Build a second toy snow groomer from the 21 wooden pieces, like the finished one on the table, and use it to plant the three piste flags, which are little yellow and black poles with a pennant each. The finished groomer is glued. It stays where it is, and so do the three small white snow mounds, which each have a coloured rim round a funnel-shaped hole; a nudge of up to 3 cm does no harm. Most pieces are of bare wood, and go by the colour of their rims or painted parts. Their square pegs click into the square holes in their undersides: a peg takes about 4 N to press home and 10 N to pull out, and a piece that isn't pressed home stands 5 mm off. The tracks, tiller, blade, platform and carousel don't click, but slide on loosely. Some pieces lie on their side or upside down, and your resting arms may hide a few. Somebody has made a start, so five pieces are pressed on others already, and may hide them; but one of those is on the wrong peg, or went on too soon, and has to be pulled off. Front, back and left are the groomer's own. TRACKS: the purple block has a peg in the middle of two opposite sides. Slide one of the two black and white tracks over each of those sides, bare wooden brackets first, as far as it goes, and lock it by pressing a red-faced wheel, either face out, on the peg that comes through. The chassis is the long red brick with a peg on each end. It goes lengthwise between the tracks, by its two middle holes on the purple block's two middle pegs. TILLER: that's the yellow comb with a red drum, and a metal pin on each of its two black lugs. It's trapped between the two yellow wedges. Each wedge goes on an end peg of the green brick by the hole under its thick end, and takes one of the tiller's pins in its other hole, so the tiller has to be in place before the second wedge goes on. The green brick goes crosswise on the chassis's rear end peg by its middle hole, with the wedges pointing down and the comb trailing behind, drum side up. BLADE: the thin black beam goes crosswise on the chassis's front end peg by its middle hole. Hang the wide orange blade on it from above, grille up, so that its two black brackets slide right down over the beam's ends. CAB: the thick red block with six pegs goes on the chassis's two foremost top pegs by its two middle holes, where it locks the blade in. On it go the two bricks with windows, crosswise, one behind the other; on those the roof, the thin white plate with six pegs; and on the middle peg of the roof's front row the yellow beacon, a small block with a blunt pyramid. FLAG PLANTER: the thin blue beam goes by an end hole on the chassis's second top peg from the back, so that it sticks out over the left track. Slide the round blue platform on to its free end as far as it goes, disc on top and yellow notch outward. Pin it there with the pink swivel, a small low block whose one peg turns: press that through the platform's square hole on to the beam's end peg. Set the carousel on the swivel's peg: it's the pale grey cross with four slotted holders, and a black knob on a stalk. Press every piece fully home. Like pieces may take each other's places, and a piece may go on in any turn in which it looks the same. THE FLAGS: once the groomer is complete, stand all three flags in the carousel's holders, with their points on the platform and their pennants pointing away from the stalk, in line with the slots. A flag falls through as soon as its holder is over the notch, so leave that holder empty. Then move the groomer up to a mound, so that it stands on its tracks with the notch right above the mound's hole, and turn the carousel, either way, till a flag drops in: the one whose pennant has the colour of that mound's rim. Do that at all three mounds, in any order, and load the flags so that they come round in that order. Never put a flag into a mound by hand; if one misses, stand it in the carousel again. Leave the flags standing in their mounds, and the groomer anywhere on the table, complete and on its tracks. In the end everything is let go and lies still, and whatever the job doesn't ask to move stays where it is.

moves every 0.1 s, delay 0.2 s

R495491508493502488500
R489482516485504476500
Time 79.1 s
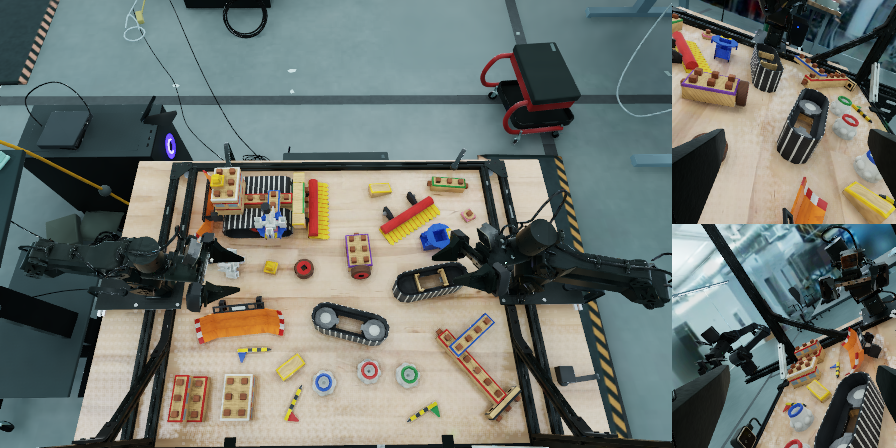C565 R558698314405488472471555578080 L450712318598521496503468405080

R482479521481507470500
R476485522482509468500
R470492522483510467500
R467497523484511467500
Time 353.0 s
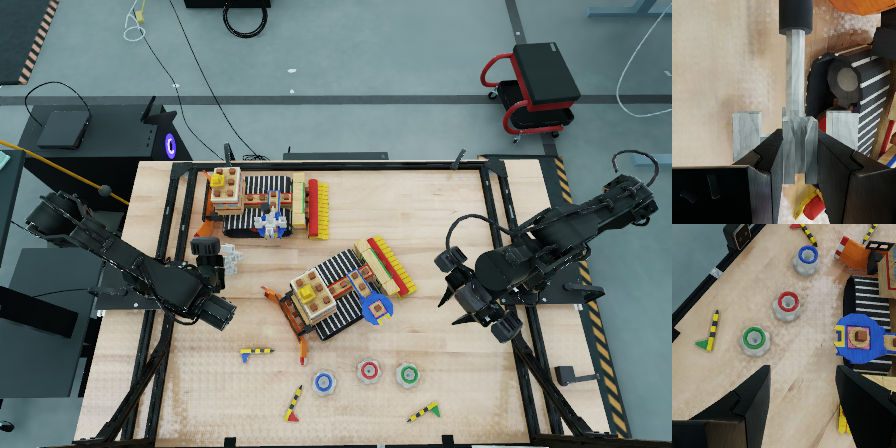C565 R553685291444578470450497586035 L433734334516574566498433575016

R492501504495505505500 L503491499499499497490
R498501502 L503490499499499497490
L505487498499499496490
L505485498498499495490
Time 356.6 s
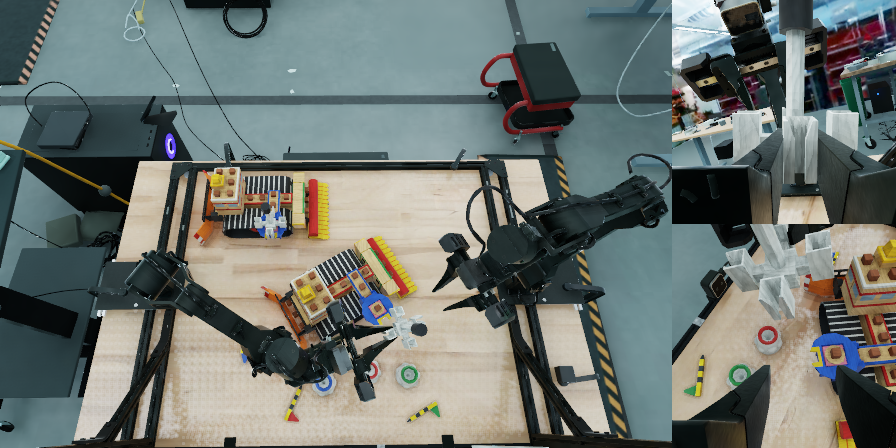C565 R550684294435570470459501591035 L529687282591480535539518410016

L507509507492498494490
L503503503498499498490
hold
hold
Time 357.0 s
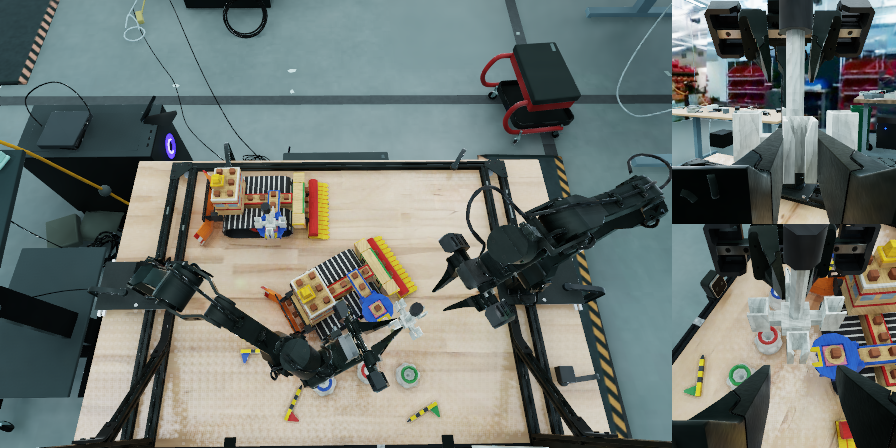C565 R550684294435570470459501591035 L532692286588477542543501410016

hold
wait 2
R493508496
R486515493500499502500
R484518491
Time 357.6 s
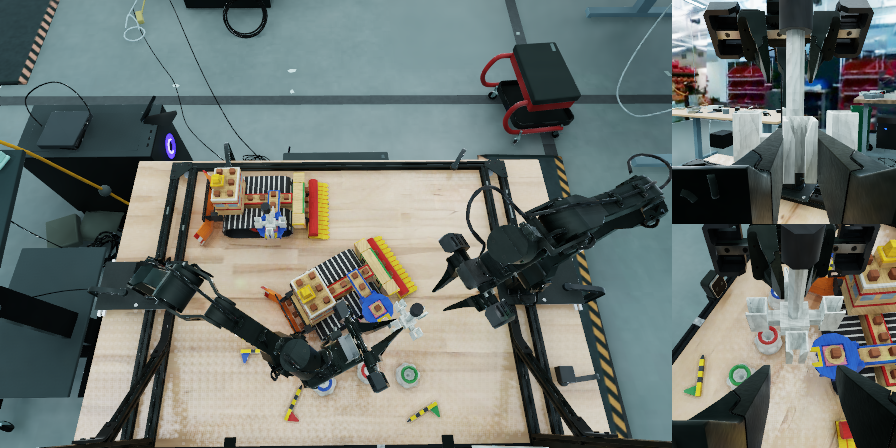C565 R550684294435570470459501591035 L532692286588477542543501410016

R484517492
R487514493
R489512495
R492509496
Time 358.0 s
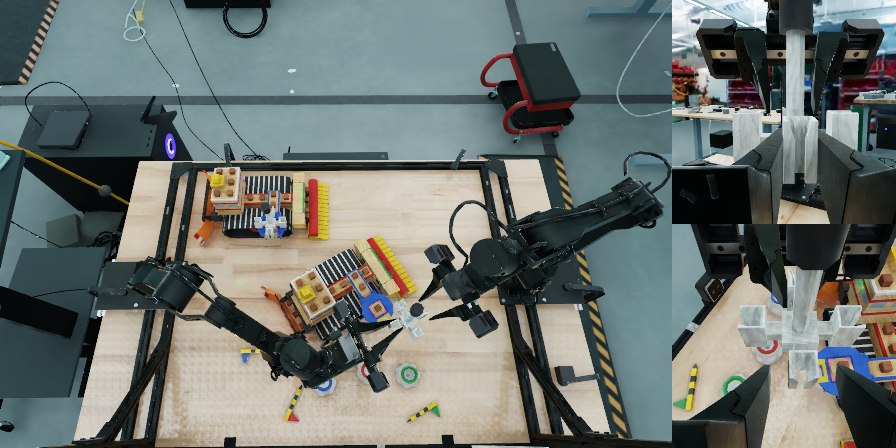C565 R544691291434569469458500591035 L532692286588477542543501410016

R493507497
R496504498
hold
R500500500500500500465
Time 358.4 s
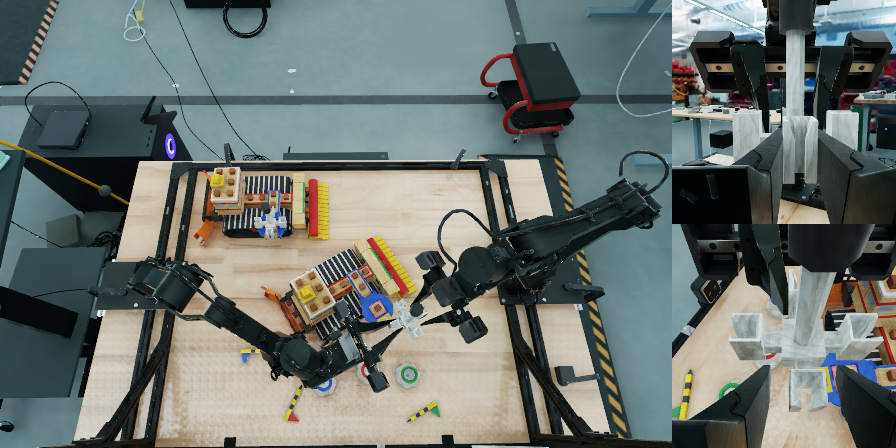C565 R541694290434569469457500591035 L532692286588477542543501410016

R500500500500500500465
R500500500500500500477
R500500500500500500485
R500500500500500500485
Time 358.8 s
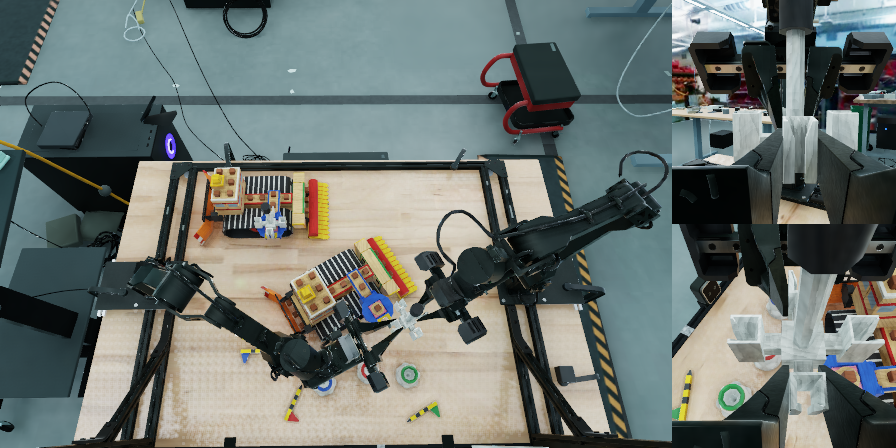C565 R541694289434569469457500591015 L532692286588477542543501410016

R500500500500500500485
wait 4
L500500500500500500519
L499500500500500500519
L500500500500500500516
hold
hold
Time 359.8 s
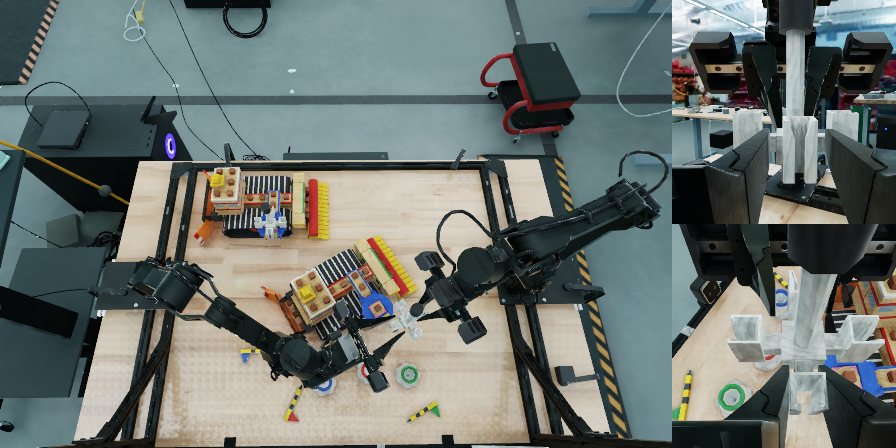C565 R541694289434569469457500590015 L532692285588477542543501410032

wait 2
L493502497
L486505493
L477507488
L471508485
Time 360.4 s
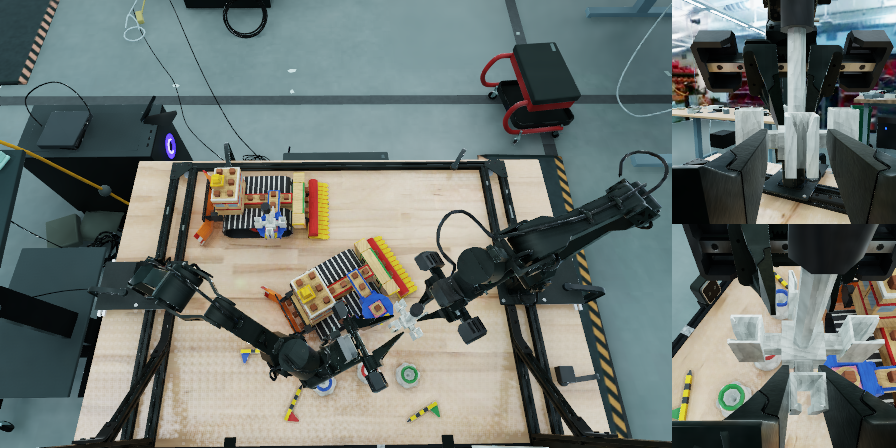C565 R541694289434569469457500590016 L531693285588477542543501410033

L481505491
L493501498
hold
hold
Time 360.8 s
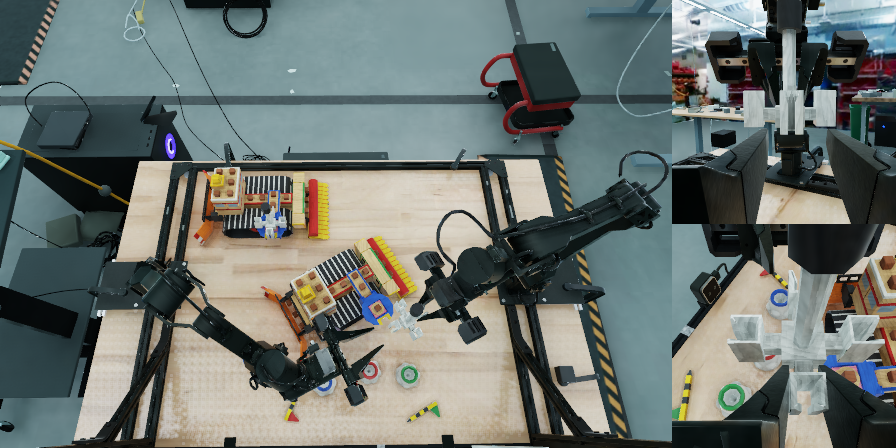C565 R541694289434569469457500590016 L522695281588477542543502410033

hold
hold
hold
hold
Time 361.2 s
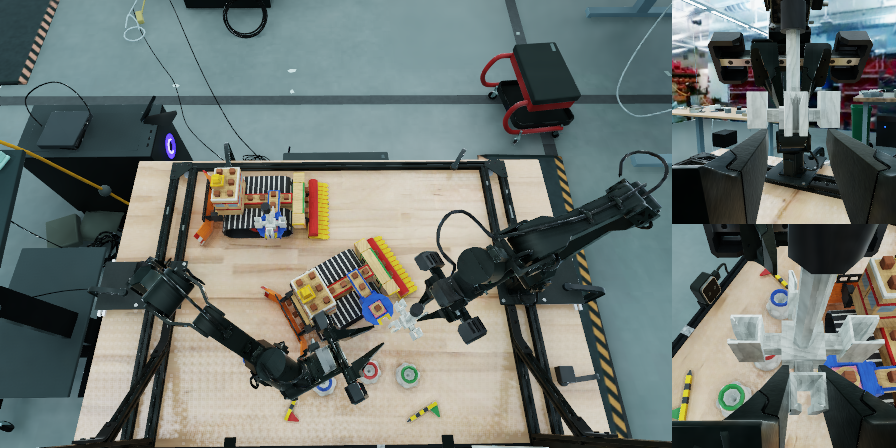C565 R541694289434569469457500590016 L522695281588477542543502410033

L496493491
L491484482
L490480470
L491482464
R493507507500498499490 L492485466
R486514513501497498490 L492489471499500501500
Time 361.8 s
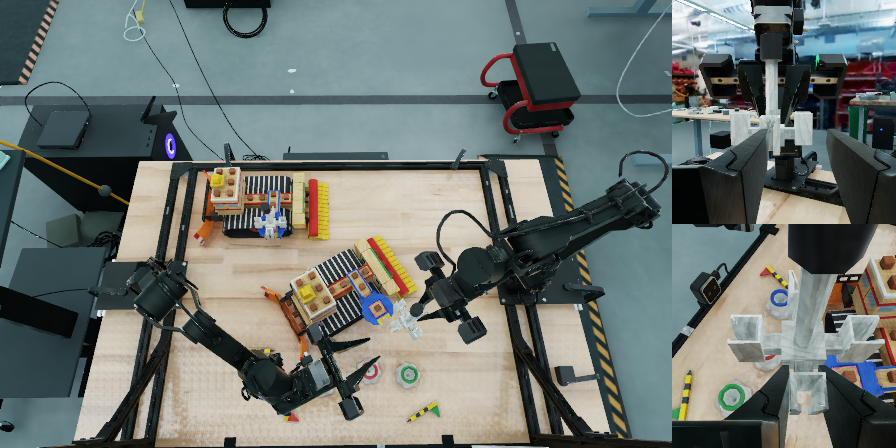C565 R541694289434569469457500590016 L519689273588476542543501410033

R480530520502496498490 L493491478
R477542522501496498490 L494492481
R481544523500496498490 L497495491
R486538520500496499490 L499499498
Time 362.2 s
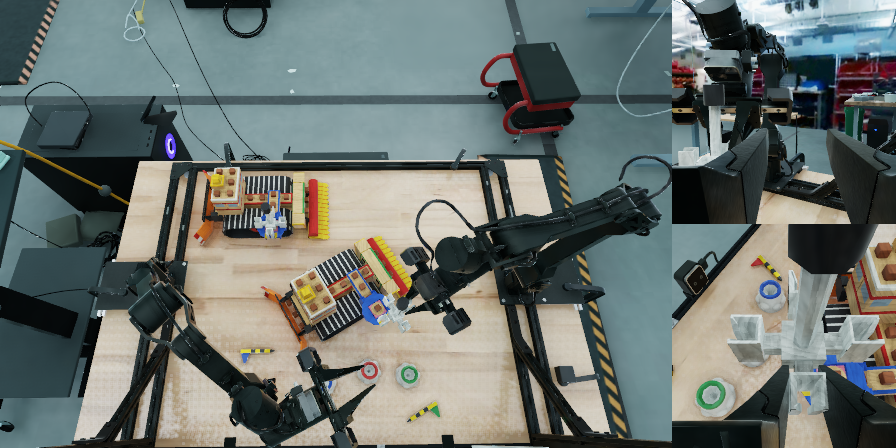C565 R535703295437571468454500589016 L516684261588477542543500410033

R492531514
R496526508
R498513503
R499505501
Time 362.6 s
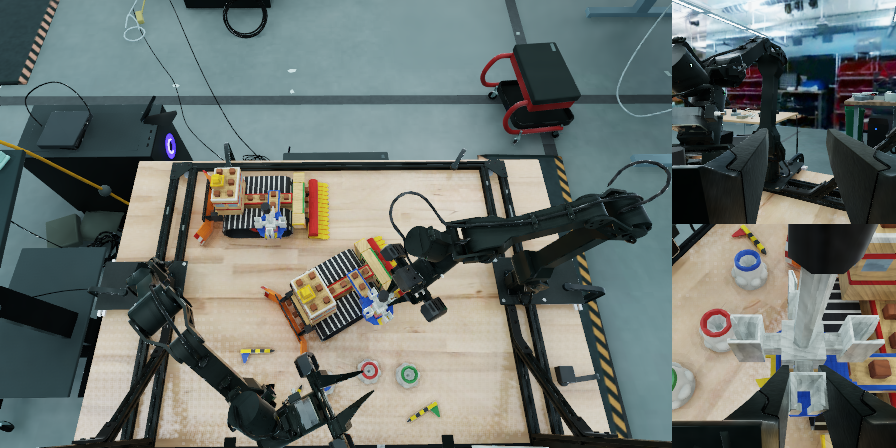C565 R530717303440572465451501587016 L515684260588477542543501410033

hold
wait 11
R500501500500499500490
R501502501500498499490
R501502500
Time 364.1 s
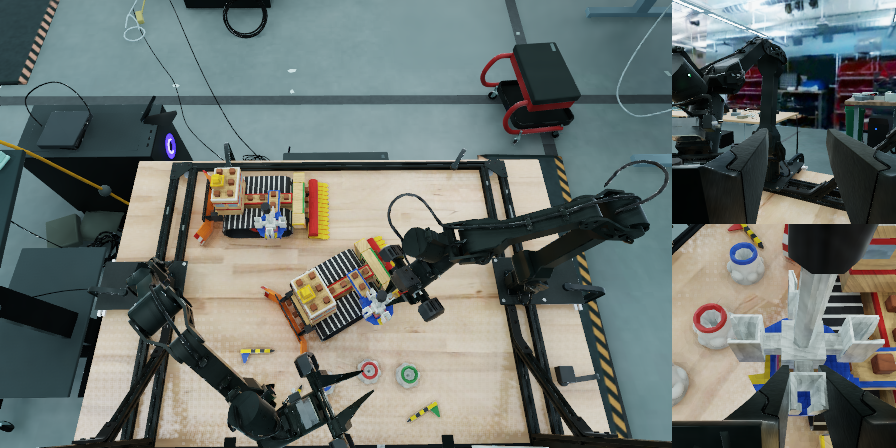C565 R530720303440572465451501587016 L515684260588477542543501410033

hold
hold
hold
hold
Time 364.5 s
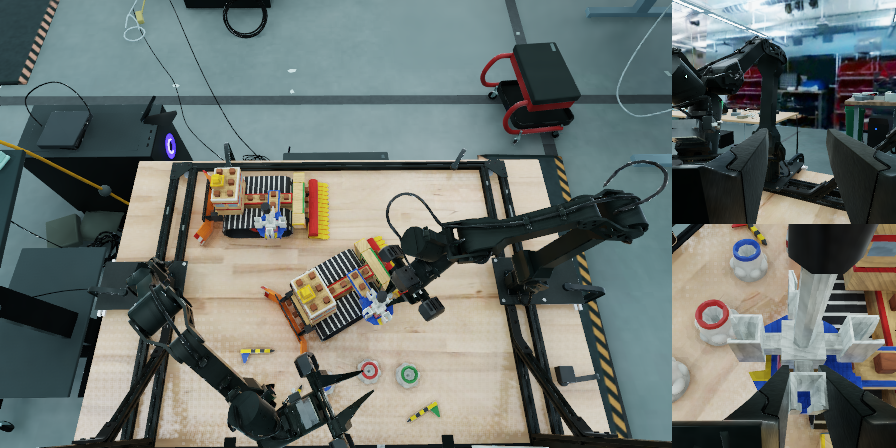C565 R530720303441572464449502586016 L515684260588477542543501410033

R500502501
R500503501
R500505501
R500505500
R500508500
R500509500
R500506500
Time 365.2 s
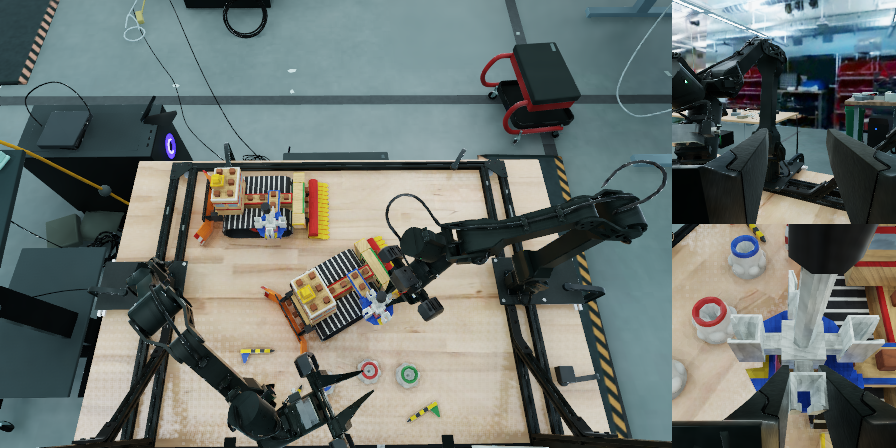C565 R530722303441572464449502586016 L515684260588477542543501410033

hold
hold
hold
hold
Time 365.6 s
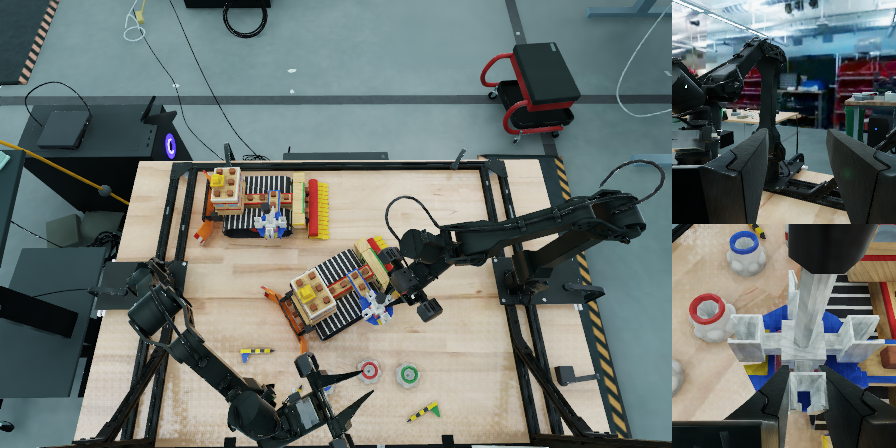C565 R530724303441572464449502586016 L515684260588477542543501410033

hold
R500500500501500500519
R501500500501500500519
R500500500500500500516
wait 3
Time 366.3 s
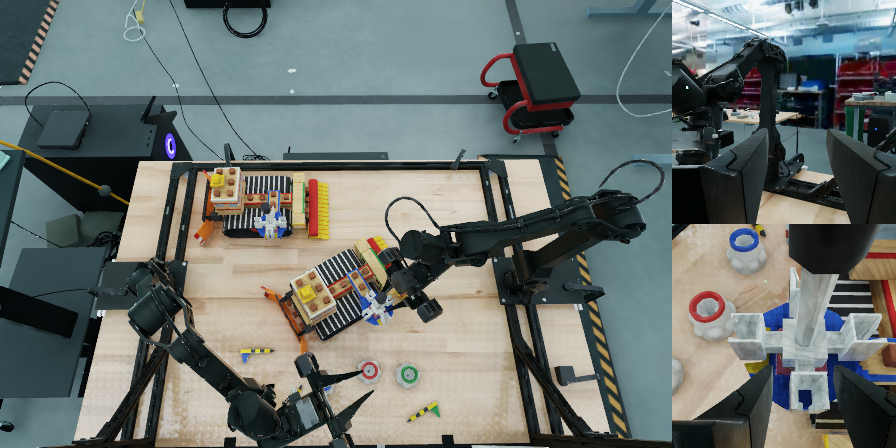C565 R530724303441572464449502586033 L515684260588477542543501410033

hold
R505495503
R510490506
R516482510
R520476512
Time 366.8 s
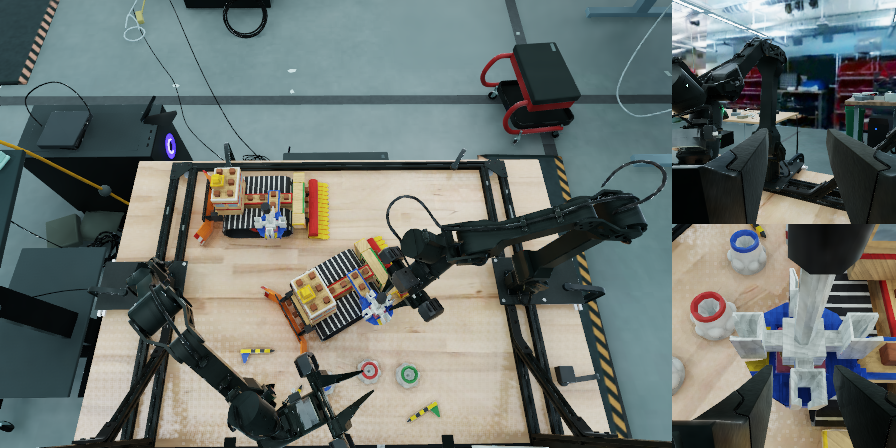C565 R532722304441572464449501586033 L515684260588477542543501410033

R512484508
R504495502
hold
hold
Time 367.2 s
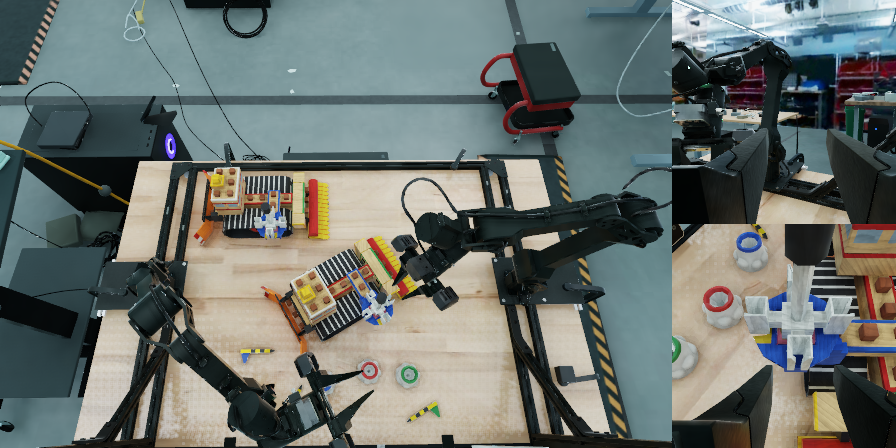C565 R537716307441572464449501586033 L515684260588477542543501410033

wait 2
L495494493511501506495
L490489487523502513495
L488491484530504517500
L490497486532505517500
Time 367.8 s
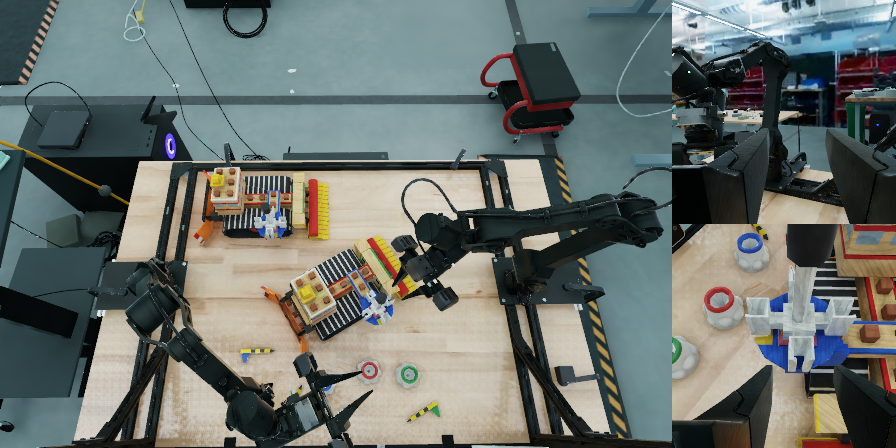C565 R537716307441572464449501586033 L513682258590479538541518411029

L490503488533506517500
L489506488534507517500
L488509490534507517500
L486512491534508516500
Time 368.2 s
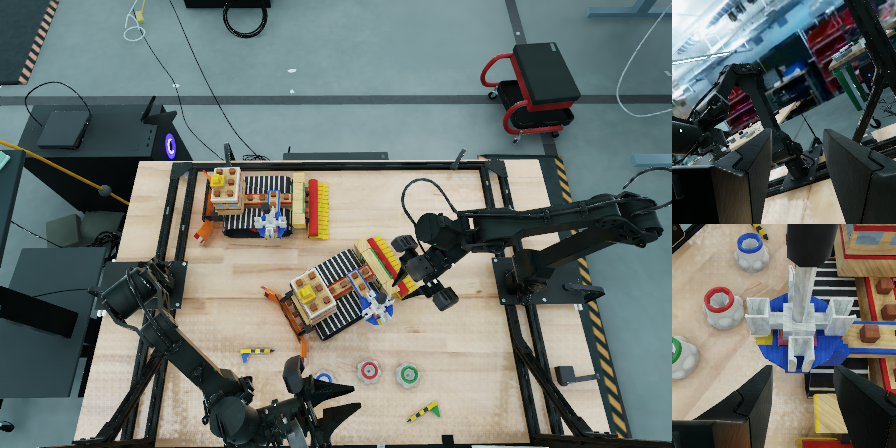C565 R537716307441572464449501586033 L509682252597487521525564427029

L484516493534509516500
L483519495533510516500
L480521498533510515500
L478522499533511515500
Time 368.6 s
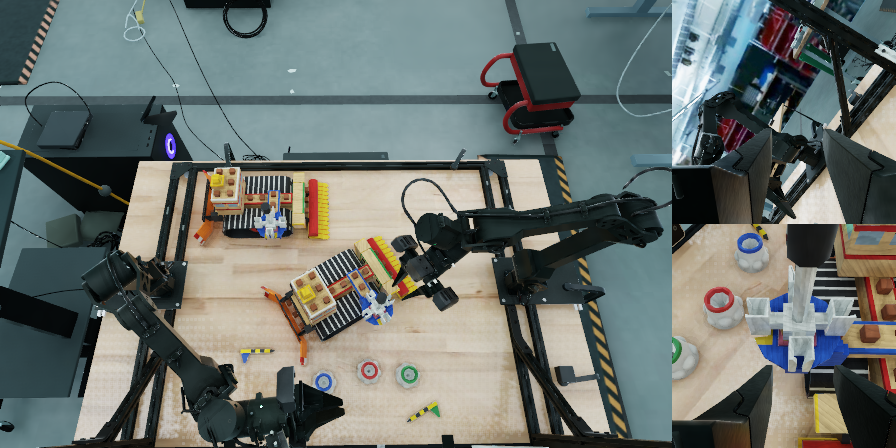C565 R537716307441572464449501586033 L502688250600503506500593463029

L476526502533512515500
L474528504533513515500
L471530507532514515500
L469530509532515515500
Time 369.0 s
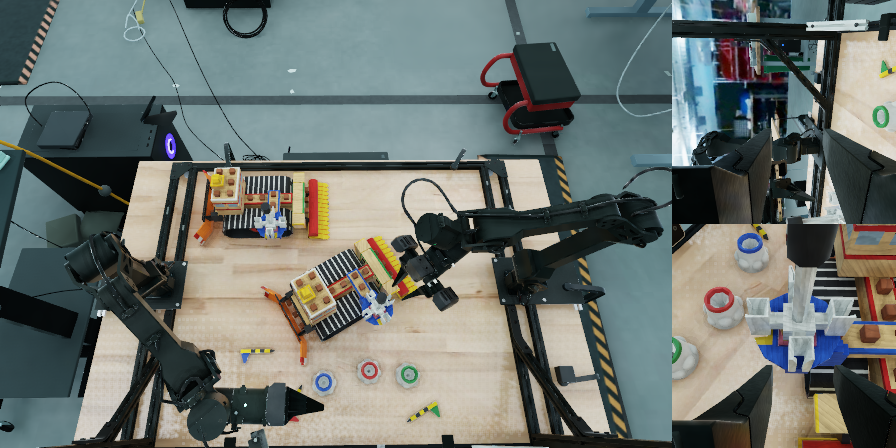C565 R537716307441572464449501586033 L494696250598520496480598504029

L466533513531516515500
L464533515531517515500
L462534519530518515500
L460534521530518516500
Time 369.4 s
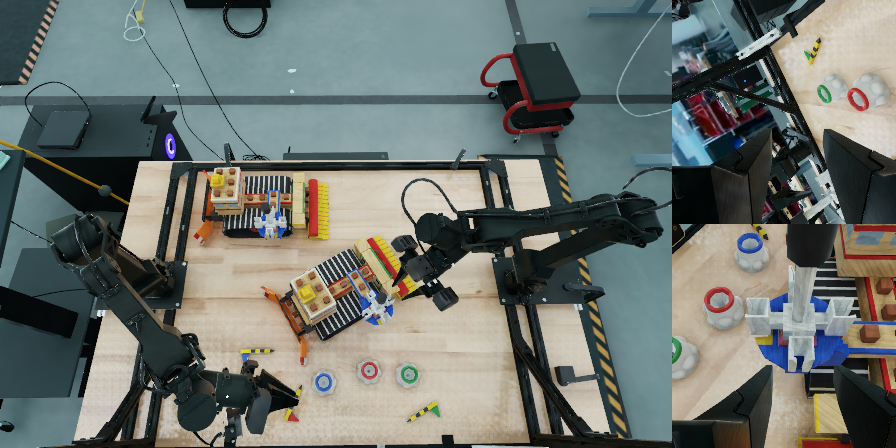C565 R537716307441572464449501586033 L479710256588546489467577555029

L458535525529519516500
L457535528528520517500
L456535531527520517500
L455533532526521517500
